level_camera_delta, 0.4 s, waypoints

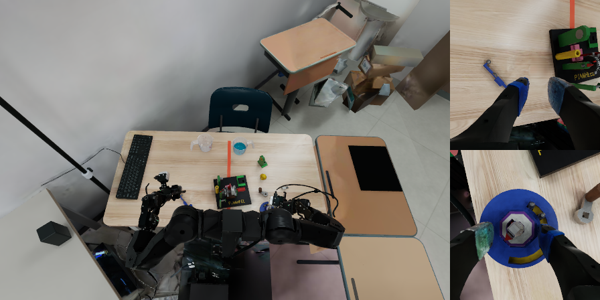R 247 1168 331, -59 79 16, 25 0 97, 42. L -200 1059 397, 36 75 55, 91 -41 -4, 19. Camera 1268, 2 87 50, 100 -2 0

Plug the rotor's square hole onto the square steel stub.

R500502500500500499501 L500500500500500500501
